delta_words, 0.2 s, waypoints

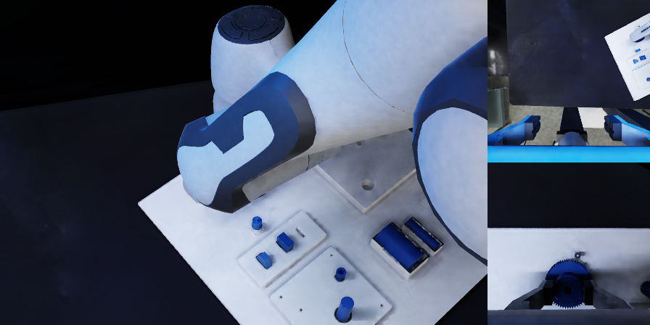R 8 717 463, 0 100 0, 76 0 65, 33. L -269 443 133, 1 100 -4, 97 0 23, 78. Camera 750, 0 83 56, 100 0 0

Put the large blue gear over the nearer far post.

R down 3 tipaway 0 close 33
